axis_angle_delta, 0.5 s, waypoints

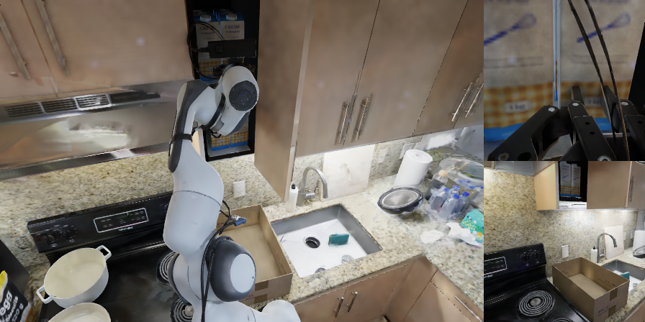R 682 20 940, 100 -5 -5, -5 -100 1, 26. Camera -253 157 1198, 81 -15 -57, -18 -98 -1

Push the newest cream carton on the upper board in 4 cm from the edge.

position: -1.8 -0.4 0.8; rotation: 0.19 0.98 0.02 2.2; gripper: 2.6
